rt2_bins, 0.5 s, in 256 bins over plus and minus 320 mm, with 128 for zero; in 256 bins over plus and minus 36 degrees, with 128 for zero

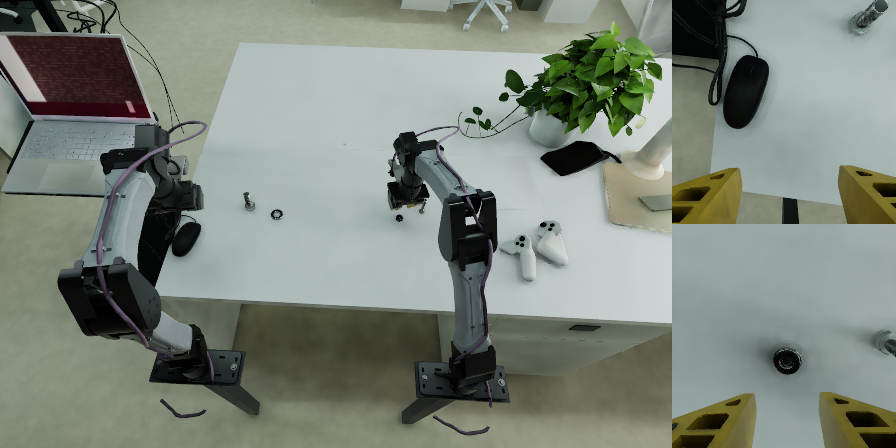R 462 -186 68, 11 2 -99, 26 -96 0, 32. L 314 363 224, 32 6 -94, 17 -99 0, 50. Camera -186 -18 935, 55 2 -83, 5 -100 1

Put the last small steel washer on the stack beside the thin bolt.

0 128 128 128 128 128 128 166 128 128 128 128 128 128 118
